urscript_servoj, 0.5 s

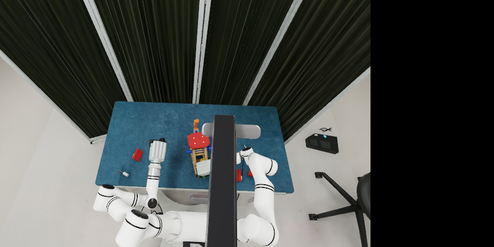R joints 75 -91 -19 -54 -133 68 34, 287 -56 56, -24 -6 -97, -21 98 -1, 18, tips -9 81 131, -8 124 137, -15 90 84, -33 89 79, -52 94 76. L joints -25 -100 -11 -110 76 96 96, 415 210 236, 70 21 -68, 71 -26 65, 15, tips -7 73 133, -5 113 140, 5 84 86, 23 85 82, 42 91 79. Camera -11 51 1268, 48 1 -88, 4 -100 1
servoj([1.3102, -1.5895, -0.3291, -0.9390, -2.3168, 1.1941, 0.6008]) # right
rq_move(209) # right
set_thumb([-0.009, 0.081, 0.131]) # right
set_index([-0.008, 0.124, 0.137]) # right
set_middle([-0.015, 0.090, 0.084]) # right
set_ring([-0.033, 0.089, 0.079]) # right
set_little([-0.052, 0.094, 0.076]) # right
servoj([-0.4370, -1.7454, -0.1917, -1.9256, 1.3293, 1.6722, 1.6729]) # left
rq_move(219) # left
set_thumb([-0.007, 0.073, 0.133]) # left
set_index([-0.005, 0.113, 0.140]) # left
set_middle([0.005, 0.084, 0.086]) # left
set_ring([0.023, 0.085, 0.082]) # left
set_little([0.042, 0.091, 0.079]) # left

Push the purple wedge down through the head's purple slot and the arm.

rq_move(255) # right
servoj([-0.6072, -1.6465, -0.2259, -1.9820, 1.2277, 1.5256, 1.8274]) # left
rq_move(255) # left
set_middle([0.006, 0.084, 0.087]) # left
